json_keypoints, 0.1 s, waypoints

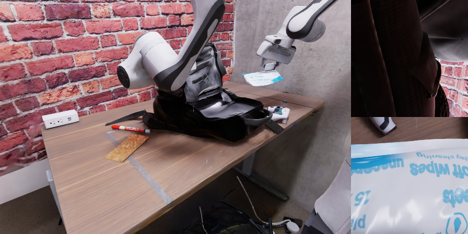R 496 -308 234, 31 11 -94, 40 89 23, 58. L 606 216 271, 20 -98 0, 96 19 -20, 13. Camera 36 715 377, 71 -58 -40, -63 -77 0
{"right": {"points": [458.2, -320.8, 347.5, 480.2, -342.9, 225.1, 511.7, -273.4, 243.4]}, "left": {"points": [582.9, 334.0, 270.4, 622.2, 219.5, 267.3, 590.6, 213.2, 273.8]}}

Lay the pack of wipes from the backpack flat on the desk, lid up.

{"right": {"points": [477.5, -353.5, 342.7, 501.5, -365.1, 220.2, 529.8, -302.3, 241.0]}, "left": {"points": [582.8, 333.9, 270.1, 620.8, 219.1, 267.7, 591.5, 213.3, 273.5]}}
